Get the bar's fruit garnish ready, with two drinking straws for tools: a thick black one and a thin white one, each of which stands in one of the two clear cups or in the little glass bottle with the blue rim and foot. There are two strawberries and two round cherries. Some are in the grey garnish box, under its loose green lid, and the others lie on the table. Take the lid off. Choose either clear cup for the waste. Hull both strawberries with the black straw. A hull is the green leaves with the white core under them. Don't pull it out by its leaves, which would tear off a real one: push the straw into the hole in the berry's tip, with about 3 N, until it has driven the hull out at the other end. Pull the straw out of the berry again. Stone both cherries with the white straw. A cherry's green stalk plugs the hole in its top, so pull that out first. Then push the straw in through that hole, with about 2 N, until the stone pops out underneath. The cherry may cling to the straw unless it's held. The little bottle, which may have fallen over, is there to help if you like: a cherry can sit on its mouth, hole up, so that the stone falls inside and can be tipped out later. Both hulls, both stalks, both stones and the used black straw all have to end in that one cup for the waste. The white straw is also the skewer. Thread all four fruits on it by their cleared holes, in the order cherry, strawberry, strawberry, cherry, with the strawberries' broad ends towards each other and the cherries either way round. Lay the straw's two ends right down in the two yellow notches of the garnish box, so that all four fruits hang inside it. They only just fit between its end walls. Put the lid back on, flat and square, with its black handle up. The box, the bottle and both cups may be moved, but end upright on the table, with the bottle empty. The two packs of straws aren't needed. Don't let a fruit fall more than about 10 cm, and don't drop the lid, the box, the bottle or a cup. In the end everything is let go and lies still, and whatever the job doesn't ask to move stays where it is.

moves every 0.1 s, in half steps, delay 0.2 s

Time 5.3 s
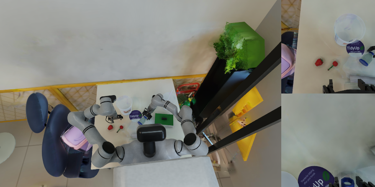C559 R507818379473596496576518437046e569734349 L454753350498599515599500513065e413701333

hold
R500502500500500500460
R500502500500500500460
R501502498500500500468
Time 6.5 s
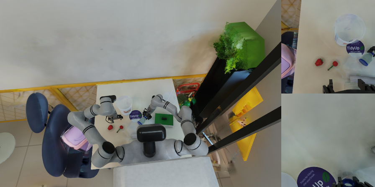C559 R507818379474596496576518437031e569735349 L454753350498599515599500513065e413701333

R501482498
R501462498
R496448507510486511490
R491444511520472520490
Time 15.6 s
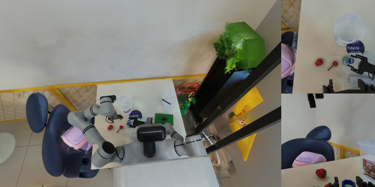C559 R471800364405518527527500596047e581761307 L454753350498599515599500513065e413701333

R527462503528484471500
R531466511543474459489
R536474514549466453489e575372671
R544474524555458455493
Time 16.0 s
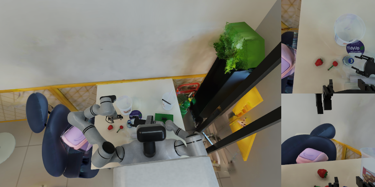C559 R475793362407530519515483597043e592751319 L454753350498599515599500513065e413701333

R548474529556456458500
R551476524552452460500
R552474522550448463500
R558476521545448467500
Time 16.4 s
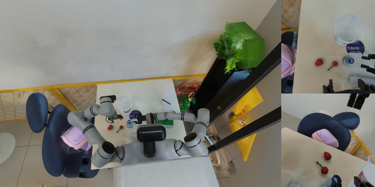C559 R484789365416554506473449582037e600727343 L454753350498599515599500513065e413701333

R562482519544446469500
R570486524543446471500
R571486522541444474500
R576488523537444476500
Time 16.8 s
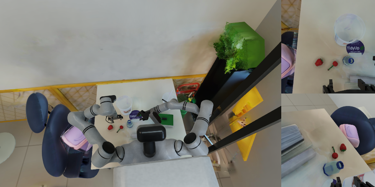C559 R497785367431572494433438541037e600713350 L454753350498599515599500513065e413701333

R577490521537442476500
R578492520536440478500
R579494518533440479500e498480503
R582498517532438480500e500486500
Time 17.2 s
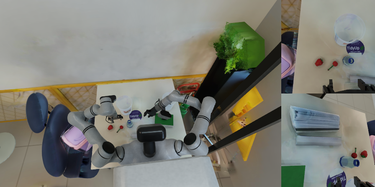C559 R513784370449585488416447487037e599705351 L454753350498599515599500513065e413701333

R582502513530436479500
R581504512529438478500
R577506510527434480500
R572514499525432480500
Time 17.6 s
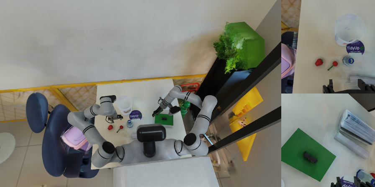C559 R530785372469594489428469438037e599701352 L454753350498599515599500513065e413701333

R566518498524432478500
R553524496521432475500
R541528496519430474500e483510508
R519532493514450483500e483522508
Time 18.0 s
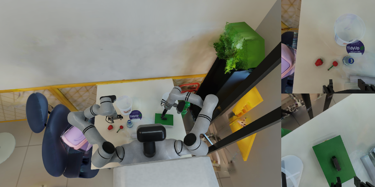C559 R545789372490599495467492406037e599699352 L454753350498599515599500513065e413701333

R503534492505472492500
R499520494502488497500
R495506497
R494500498
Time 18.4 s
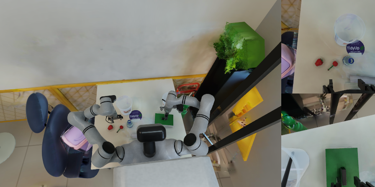C559 R548795371500600500491500400037e597701353 L454753350498599515599500513065e413701333

R494500498
R497500498
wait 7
R497518501
R497532501
R497528501
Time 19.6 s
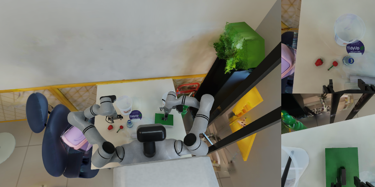C559 R547796371500600500491500400037e596703353 L454753350498599515599500513065e413701333

R499522504
R499522504
R502522504
R501518506
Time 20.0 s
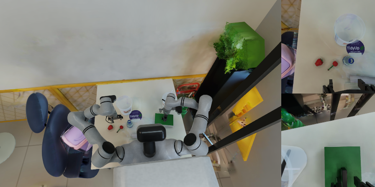C559 R547801370500600500492500400037e595706353 L454753350498599515599500513065e413701333

R501514506
R499514504
R502516504
R502516504
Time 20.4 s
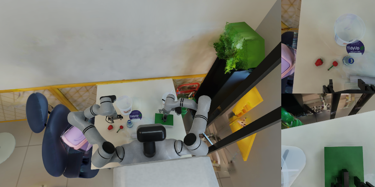C559 R547804370499600500492500400037e595708353 L454753350498599515599500513065e413701333

R502510504
R502504504
R502502504
R502502504500500500463
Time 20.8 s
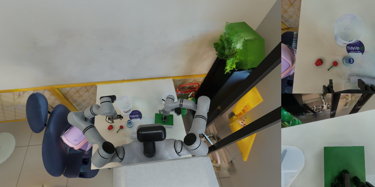C559 R547806370499600500492500400037e595709353 L454753350498599515599500513065e413701333

R501502503500500500463
R502502504500502500477
R502500501498502499489
R502500501498502499489
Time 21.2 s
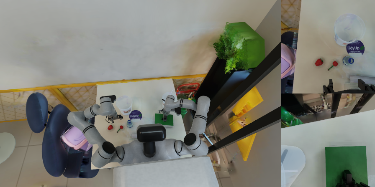C559 R547806371499600500492500400012e595709353 L454753350498599515599500513065e413701333

R501500503501502498489
hold
hold
hold
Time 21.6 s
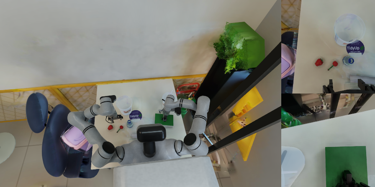C559 R547806371500600500491500400012e594709353 L454753350498599515599500513065e413701333

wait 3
R500480500
R500460500
R512452453495494497490
R527454403490488489490
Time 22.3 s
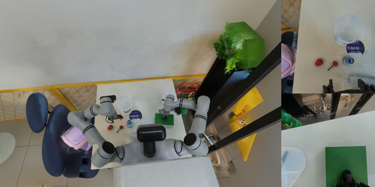C559 R547803371500600500491500400012e595707353 L454753350498599515599500513065e413701333

R545482384492482490490
R555506390497480498490
R565544407499476502490
R567570427504470505490e574546441
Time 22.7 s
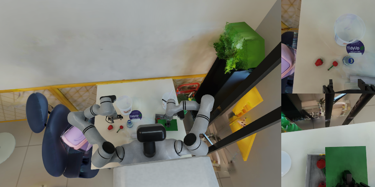C559 R555799349506600497502496400012e601705350 L454753350498599515599500513065e413701333

R542578458503476507490e555556448
R518576483501486506490
R503558499501496506490
R501540496
